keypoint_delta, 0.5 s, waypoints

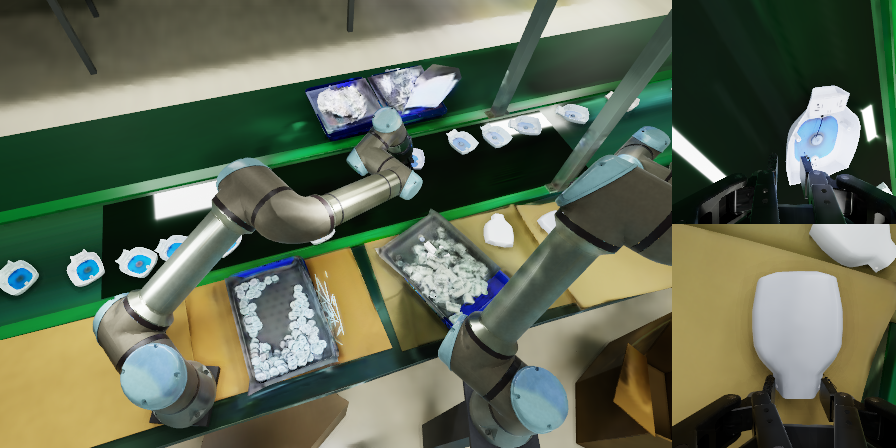R 744 1003 689, -18 98 -7, -51 -3 86, 45. L 268 1029 914, 40 88 26, 16 -35 92, 24. Camera 1065, 1 84 54, 100 -1 0

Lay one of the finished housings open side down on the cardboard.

R500514500483499529517501471 L506514504496508478504492522
